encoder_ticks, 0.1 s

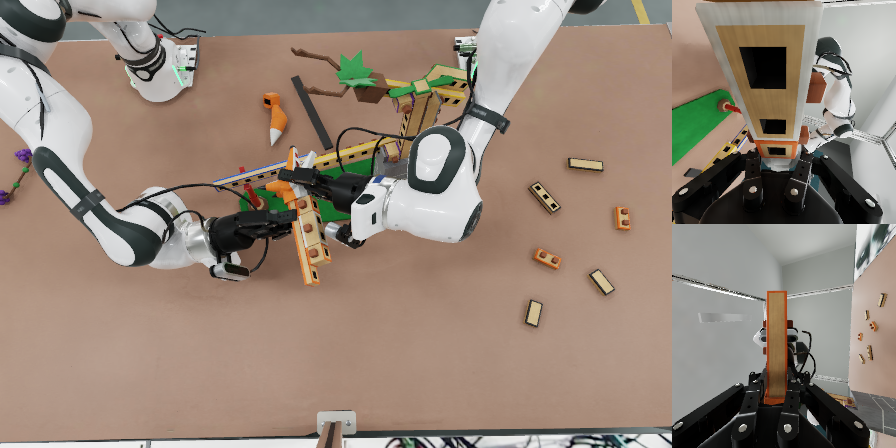R joints -17 53 47 -96 90 106 -52, 596 -54 342, -5 92 38, -5 38 -92, 32. L joints -29 36 -5 -78 -72 106 9, 516 -65 344, -39 -86 -33, 5 -38 92, 53. Camera 867 30 1046, -34 -1 -94, 2 100 -2
1850,2648,2579,960,3076,3253,1457,32,1715,2462,1996,1157,1234,3249,2148,53

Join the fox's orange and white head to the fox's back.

1852,2648,2579,966,3079,3257,1468,0,1717,2471,1997,1175,1238,3234,2135,12
